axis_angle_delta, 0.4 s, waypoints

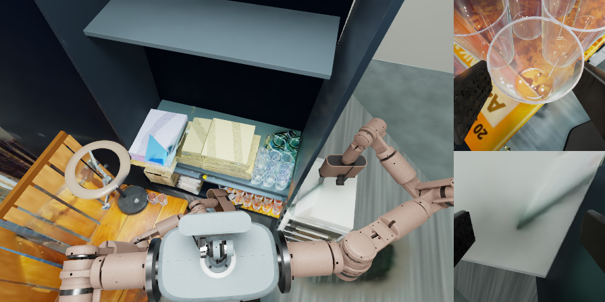R 346 -493 393, -1 2 -100, 6 100 2, 82. L 412 -101 58, 30 -63 -72, -90 -43 0, 64. Camera -127 -18 1483, 51 -3 -86, -6 -100 0

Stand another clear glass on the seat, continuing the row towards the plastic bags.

right position: 0.0 0.0 0.0; rotation: 0.19 0.43 -0.88 0.1
left position: 0.3 -0.1 0.2; rotation: -0.49 -0.87 -0.07 0.6; gripper: 5.1
